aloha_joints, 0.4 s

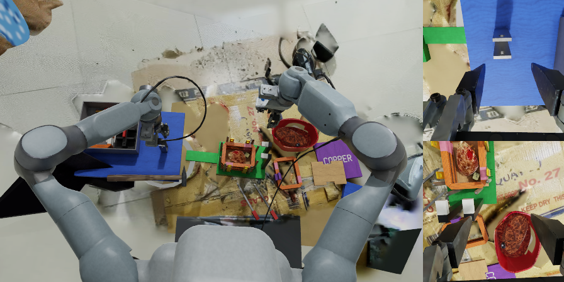R joints 38 64 -101 66 48 -25 -55, 583 -183 332, 0 9 -100, 100 -5 0, 64. L joints -37 -49 99 -85 25 -42 45, 498 247 295, 0 0 -100, 2 100 0, 47. Camera 71 31 1518, 33 1 -95, 6 -100 1
[-0.641, -0.854, 1.725, -1.489, 0.429, -0.725, 0.782, 0.47, 0.656, 1.114, -1.763, 1.148, 0.843, -0.436, -0.962, 0.63]

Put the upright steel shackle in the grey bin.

[-0.623, -0.864, 1.727, -1.482, 0.447, -0.712, 0.763, 0.48, 0.656, 1.114, -1.763, 1.148, 0.843, -0.436, -0.962, 0.62]
